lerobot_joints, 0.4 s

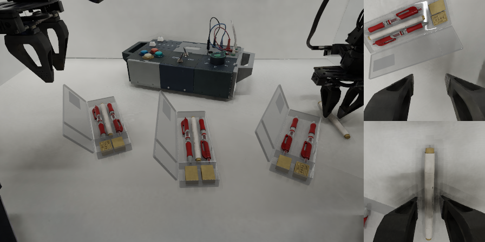R joints -11 20 36 -2 32 -3, 326 -355 18, 2 0 -100, -10 -100 0, 28. L joints -14 -13 42 1 59 72, 247 231 172, 1 0 -100, -100 -4 -1, 39. Camera -104 13 312, 81 0 -59, -1 -100 0
{"right_j1.pos": -11.2, "right_j2.pos": 20.2, "right_j3.pos": 35.9, "right_j4.pos": -1.9, "right_j5.pos": 31.5, "right_j6.pos": -3.0, "right_grip.pos": 41, "left_j1.pos": -14.5, "left_j2.pos": -12.7, "left_j3.pos": 42.1, "left_j4.pos": 0.9, "left_j5.pos": 59.2, "left_j6.pos": 72.2, "left_grip.pos": 58}

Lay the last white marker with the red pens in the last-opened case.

{"right_j1.pos": -11.3, "right_j2.pos": 21.1, "right_j3.pos": 36.1, "right_j4.pos": -2.1, "right_j5.pos": 31.3, "right_j6.pos": -2.7, "right_grip.pos": 41, "left_j1.pos": -14.5, "left_j2.pos": -12.7, "left_j3.pos": 42.1, "left_j4.pos": 0.9, "left_j5.pos": 59.2, "left_j6.pos": 72.2, "left_grip.pos": 58}
